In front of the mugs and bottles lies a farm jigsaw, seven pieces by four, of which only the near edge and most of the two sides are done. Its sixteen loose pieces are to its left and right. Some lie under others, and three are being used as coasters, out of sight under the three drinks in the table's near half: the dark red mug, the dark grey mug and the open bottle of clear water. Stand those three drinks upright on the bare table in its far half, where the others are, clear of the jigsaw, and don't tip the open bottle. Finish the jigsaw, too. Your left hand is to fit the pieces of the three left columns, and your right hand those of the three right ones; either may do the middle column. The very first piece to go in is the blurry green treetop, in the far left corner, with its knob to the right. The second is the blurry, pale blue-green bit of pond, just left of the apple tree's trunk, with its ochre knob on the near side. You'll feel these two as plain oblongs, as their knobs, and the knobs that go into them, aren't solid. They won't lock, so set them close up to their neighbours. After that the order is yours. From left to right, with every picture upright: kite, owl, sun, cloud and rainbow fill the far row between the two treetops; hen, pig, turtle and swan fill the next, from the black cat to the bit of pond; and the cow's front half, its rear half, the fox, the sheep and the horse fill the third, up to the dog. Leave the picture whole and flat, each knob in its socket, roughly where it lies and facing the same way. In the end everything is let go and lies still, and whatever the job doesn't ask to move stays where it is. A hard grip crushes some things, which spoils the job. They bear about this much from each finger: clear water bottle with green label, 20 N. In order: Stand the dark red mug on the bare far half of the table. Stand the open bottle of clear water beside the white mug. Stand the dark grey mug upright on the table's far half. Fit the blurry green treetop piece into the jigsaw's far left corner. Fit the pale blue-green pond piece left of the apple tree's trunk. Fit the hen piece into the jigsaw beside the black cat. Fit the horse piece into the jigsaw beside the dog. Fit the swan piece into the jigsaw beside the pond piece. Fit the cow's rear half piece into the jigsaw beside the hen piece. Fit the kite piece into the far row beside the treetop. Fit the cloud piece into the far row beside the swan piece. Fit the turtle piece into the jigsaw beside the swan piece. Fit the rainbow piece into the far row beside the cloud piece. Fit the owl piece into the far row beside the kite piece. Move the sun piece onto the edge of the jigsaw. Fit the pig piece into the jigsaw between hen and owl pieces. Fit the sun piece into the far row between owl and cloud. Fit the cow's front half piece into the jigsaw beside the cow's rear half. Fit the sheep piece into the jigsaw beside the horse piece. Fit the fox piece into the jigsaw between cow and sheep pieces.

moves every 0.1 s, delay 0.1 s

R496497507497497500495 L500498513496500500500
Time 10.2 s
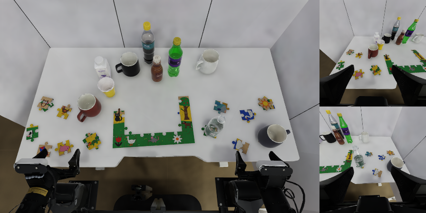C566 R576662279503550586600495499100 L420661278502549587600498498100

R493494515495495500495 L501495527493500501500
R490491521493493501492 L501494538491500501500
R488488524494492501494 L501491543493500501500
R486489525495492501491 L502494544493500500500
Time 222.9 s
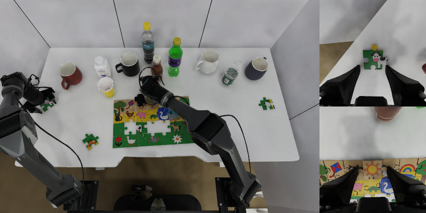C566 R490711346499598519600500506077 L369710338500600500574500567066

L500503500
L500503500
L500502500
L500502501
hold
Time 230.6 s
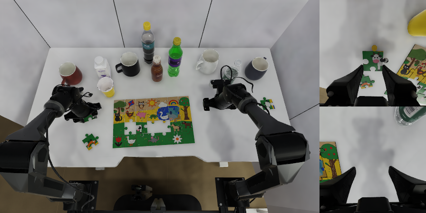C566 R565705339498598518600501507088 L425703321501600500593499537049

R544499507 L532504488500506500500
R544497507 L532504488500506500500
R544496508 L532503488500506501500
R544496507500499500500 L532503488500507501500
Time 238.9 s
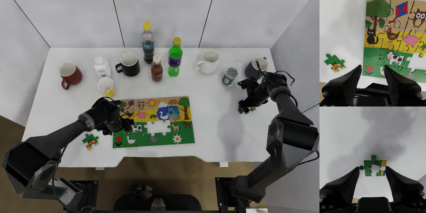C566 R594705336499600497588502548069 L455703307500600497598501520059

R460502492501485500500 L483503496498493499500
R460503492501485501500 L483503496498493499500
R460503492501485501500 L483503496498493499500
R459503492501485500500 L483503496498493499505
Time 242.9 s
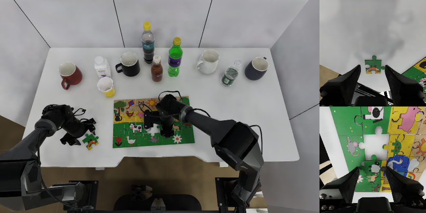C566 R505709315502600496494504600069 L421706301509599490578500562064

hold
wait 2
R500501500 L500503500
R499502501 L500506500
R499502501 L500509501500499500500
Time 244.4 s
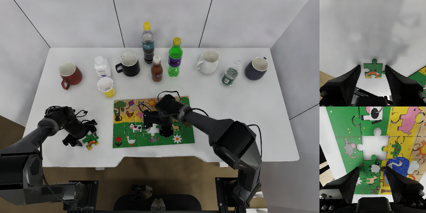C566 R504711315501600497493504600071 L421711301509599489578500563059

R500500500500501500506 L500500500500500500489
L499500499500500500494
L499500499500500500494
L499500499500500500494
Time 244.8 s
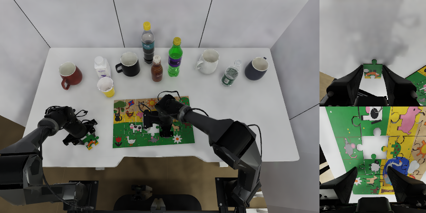C566 R504711315501600497494504600080 L422711301509599490577499563049

R500499500 L500500499500500501504
R500498500
R500487500 L500488499
R500476499 L499475499
R501478499 L499477500
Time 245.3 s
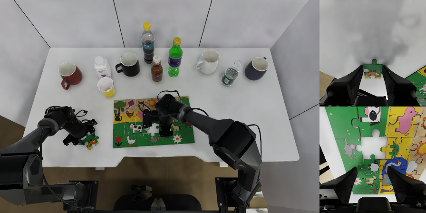C566 R504709316501600497494503600080 L422710301510599489576499564049

R502484498 L499482501
R503492497 L499490502
R503495497 L499492502
R503495497 L499493503
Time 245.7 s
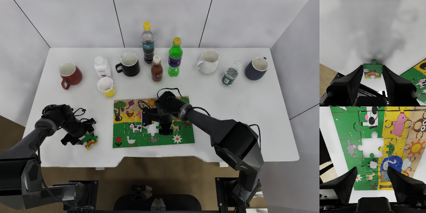C566 R503706316500600497494503600080 L422707300510599489576500565049

R503495497 L499493503
R502496497 L499494503
R501498498 L500496502
hold
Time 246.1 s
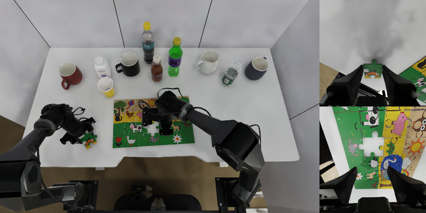C566 R504705316501600497494503600080 L421705301509599490577499564049

hold
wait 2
R503497499500501500500 L506499500500509500500
R506493498500502500500 L511498501500517500500
R508490498500503500500 L515498501499523500500
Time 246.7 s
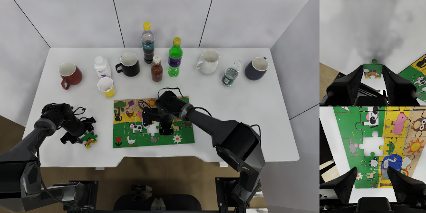C566 R504703316500600497495503600080 L423704301508599490581499559049

R509490497499504499500 L516499501499525500500
R510491497499504499500 L517501501499526500500
R511491498499504499500 L517503500498526500500
R513493498500504500500 L517504500498526500500
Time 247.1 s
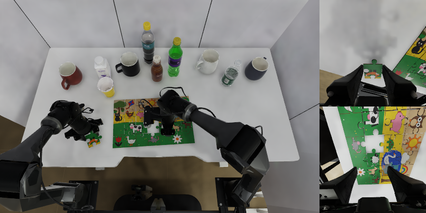C566 R506699315501600497498503600080 L428703302505599489594499534049

R514495498500504500500 L516504500498526500500
R515497498500505500500 L516504500498526501500
R514497498500505500500 L516503500498527501500
R514497498500504500500 L516503500498527501500
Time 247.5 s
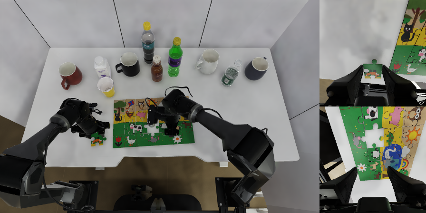C566 R510697314501600497502503600080 L433703303502599488600499510049

R514497499500504500500 L516503500497527501500
R515498499500504500500 L516504500497526501500
R515499498500504500500 L516504501498526501500
R515500498500504500500 L516504501498526501500
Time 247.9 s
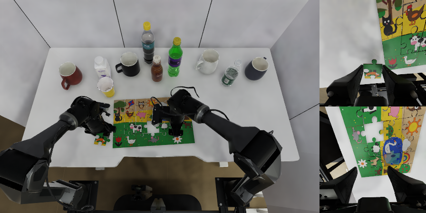C566 R515696313501600497506503600080 L439703303498599487597499477049

R514501498500504500500 L516504501498526501500
R514501499500505500500 L516503500498526501500
R514501499500505500500 L516503500498527501500
R514501499500504500500 L516504500498527501500
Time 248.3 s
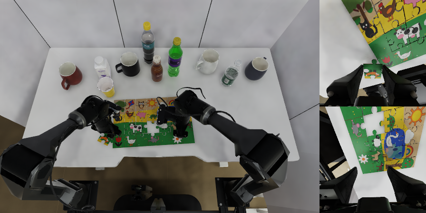C566 R520695312501600496510503599080 L444703304494599488589500454049

R514501499501504501500 L516504501498527501500
R514501499501504501500 L516504501498526501500
R513501500501504501500 L516504501498526502500
R513501501501504501500 L516504500499526502500
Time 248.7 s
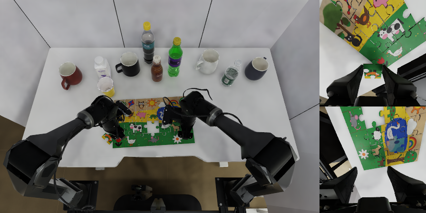C566 R525695310502600496515504599080 L450703305490599490569500427049

R513502501501504501500 L516504500499526502500
R513502501501504501500 L516504501498526501500
R512502500501504501500 L516504501498527501500
R512502500501504501500 L516505501498527501500
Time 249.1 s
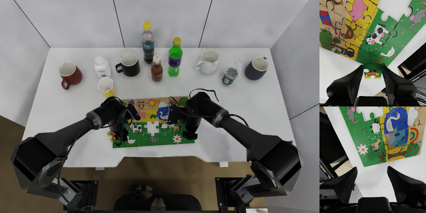C566 R529695310502600496519504598080 L455703306488599493549500413049

R512502500501504501500 L516505501499527502500
R513502500502504501500 L516505501499526502500
R513501500502504501500 L516504501499526502500
R513502501501504501500 L517504501499527501500
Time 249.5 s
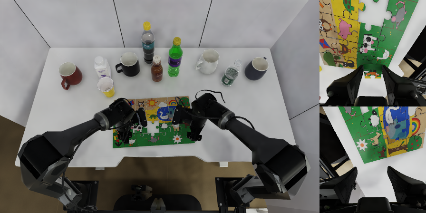C566 R534695308501600496523504597080 L461703307485599498518500402049

R513502501501504501500 L517505501499527501500
R513502501501504501500 L517505502499527501500
R513502500501504501500 L517505503499526501500
R512502500502503501500 L518505503499527501500
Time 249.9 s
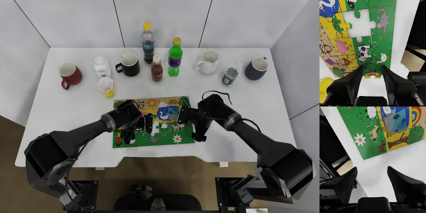C566 R539695308501600496528504596080 L466702308485599501493500400049

R512502500502503501500 L519505503500527501500
R513502500501503501500 L519506503500527501500
R513502501501503501500 L519506503500527500500
R513502500501503501500 L519506503500527500500
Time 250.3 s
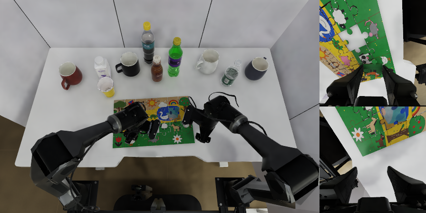C566 R544695307501600496533504594080 L472703309485599505461499408049

R513502500501503501500 L520506503500527500500
R513502500501503501500 L520506503500527500500
R513502500 L520506503500527500500
R512502500502502501500 L520506503500527500500
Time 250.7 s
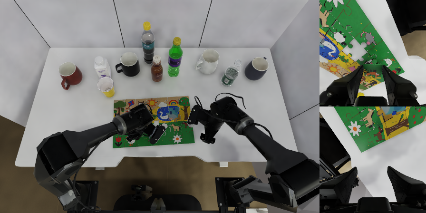C566 R548694306501600496537504593080 L478703310487599509436499423049

R512502500502503501500 L520507503500527500500
R513502500501503501500 L520508503500527500500
R513502501501503501500 L519509503500527500500
R511502501501503500500 L518510502500527500500
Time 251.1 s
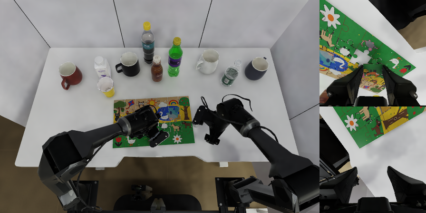C566 R552694305500600496540504592080 L483703310490599512419499441049

R509502500 L516511502500525500500
R506502501501502500500 L512510502500519500500
R506502501 L511510501500517500500
R507502501501502500500 L510509501500518500500
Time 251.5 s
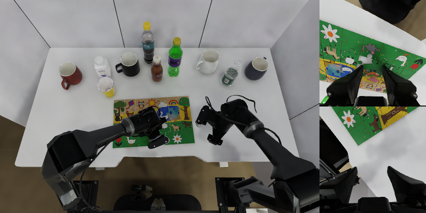C566 R555694305500600496543504590080 L488705311494599514406499465049

R507502501 L510509501500517500500
R508502501501502500500 L510510501499520500500
R508502501501503500500 L510510501499523500500
R506502501 L508509500499518500500
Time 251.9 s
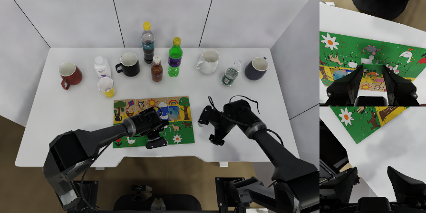C566 R557694304500600496546503589080 L490706312496599515401499485049

R504502502 L506508499499510499500
R502502502 L504507498499503499500
R501502502 L503507498
R501502502 L502507498
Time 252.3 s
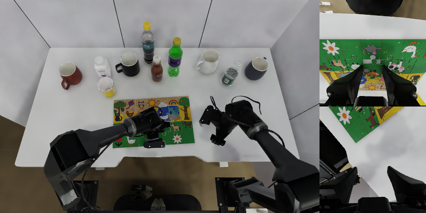C566 R558694304500600496547503588080 L491706313498599516400499494049

R501502502 L501507497
R501502502 L501506498
R501501502 L500505498
L499504498
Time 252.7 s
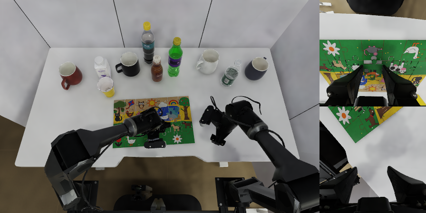C566 R558695304500600497547503588080 L492708312499599515400500494049

L499502499
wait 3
L500503500
L501506501
L501505501
